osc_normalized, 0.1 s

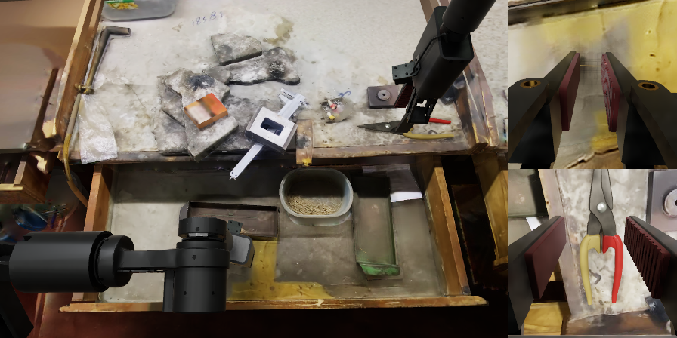R 656 -269 63, 6 0 -100, 100 -4 6, 47. L 407 51 -117, 14 -1 -99, -19 -98 -2, 18. Camera 232 -34 656, 45 7 -89, 6 -100 -4

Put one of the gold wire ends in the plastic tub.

[0.000, 0.000, 0.000, 0.000, 0.000, 0.000, -0.13, -0.006, -0.142, 0.085, -0.025, -0.023, -0.001, 0.77]
